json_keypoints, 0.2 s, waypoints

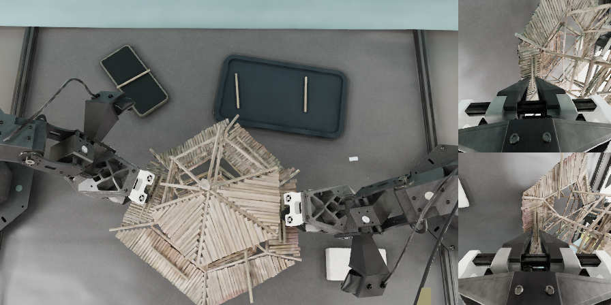R -60 -118 138, -3 62 -79, -4 78 62, 11. L -30 127 137, -15 -50 -85, -25 -81 53, 10. Camera -149 -18 803, 28 0 -96, 3 -100 0
{"right": {"points": [-56.5, -192.1, 232.1, -59.2, -130.0, 128.3, -60.4, -106.0, 147.2]}, "left": {"points": [-12.0, 187.8, 238.6, -34.2, 115.2, 144.5, -26.5, 139.6, 128.7]}}

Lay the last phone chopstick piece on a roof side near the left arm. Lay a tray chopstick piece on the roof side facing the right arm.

{"right": {"points": [-53.9, -197.1, 239.3, -56.5, -135.8, 135.0, -57.6, -111.8, 153.6]}, "left": {"points": [-7.2, 192.2, 245.9, -29.4, 119.7, 151.7, -22.0, 143.1, 136.4]}}
